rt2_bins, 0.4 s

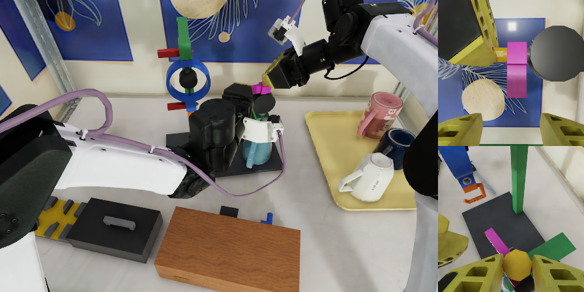R 473 -89 269, 28 78 -57, 94 -34 0, 21. L 421 -34 245, 96 -28 0, 0 0 -100, 44. Camera -81 -9 606, 70 4 -71, 5 -100 -1

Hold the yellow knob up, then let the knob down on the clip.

0 128 128 128 128 128 102 232 117 147 127 113 147 139 135
